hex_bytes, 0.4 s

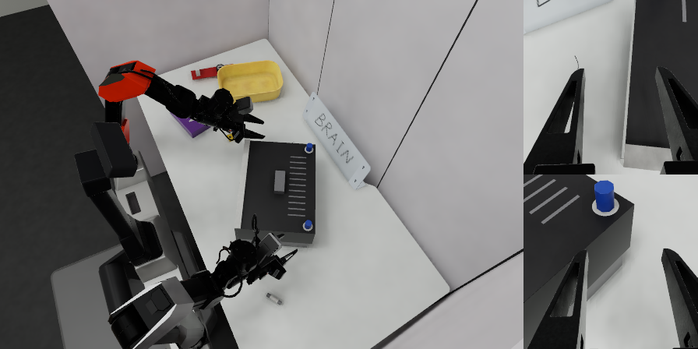R 63 990 358, 73 34 60, 63 2 -78, 47. L -11 977 736, 88 47 6, 6 2 -100, 47. Camera 1157, 0 86 51, 100 0 0

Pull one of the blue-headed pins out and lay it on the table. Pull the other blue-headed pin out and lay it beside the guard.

87C7D895A8267DB7EB8E78D38BBA0D78E8478238D7
